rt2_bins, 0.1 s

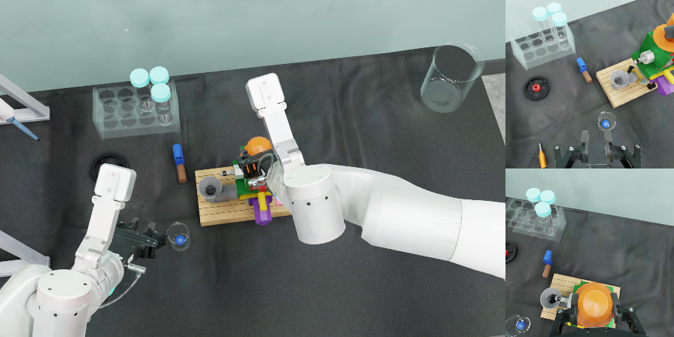R 548 8 195, 69 18 -70, 26 -97 1, 40. L 447 203 173, 66 -27 -71, -38 -92 -1, 19. Camera 86 69 1083, 44 -5 -90, -11 -99 0

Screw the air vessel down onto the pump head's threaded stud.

0 128 128 128 127 129 113 117 128 128 128 128 128 128 186
